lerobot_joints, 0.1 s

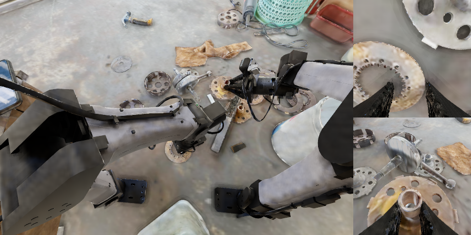R joints -14 110 67 -37 -63 -78, 385 -154 101, 30 84 -45, 94 -34 -1, 23. L joints -53 102 59 -48 0 -83, 172 -15 14, -2 2 -100, 50 -87 -3, 42. Camera 57 -4 554, 38 6 -92, 8 -100 -3
{"right_j1.pos": -14.0, "right_j2.pos": 109.7, "right_j3.pos": 67.1, "right_j4.pos": -36.6, "right_j5.pos": -63.3, "right_j6.pos": -77.5, "right_grip.pos": 25, "left_j1.pos": -52.9, "left_j2.pos": 101.9, "left_j3.pos": 58.6, "left_j4.pos": -47.9, "left_j5.pos": 0.3, "left_j6.pos": -83.5, "left_grip.pos": 44}

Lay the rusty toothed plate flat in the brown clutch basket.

{"right_j1.pos": -14.0, "right_j2.pos": 109.7, "right_j3.pos": 67.1, "right_j4.pos": -36.6, "right_j5.pos": -63.2, "right_j6.pos": -77.5, "right_grip.pos": 0, "left_j1.pos": -52.9, "left_j2.pos": 102.4, "left_j3.pos": 58.4, "left_j4.pos": -46.5, "left_j5.pos": 0.2, "left_j6.pos": -83.5, "left_grip.pos": 37}
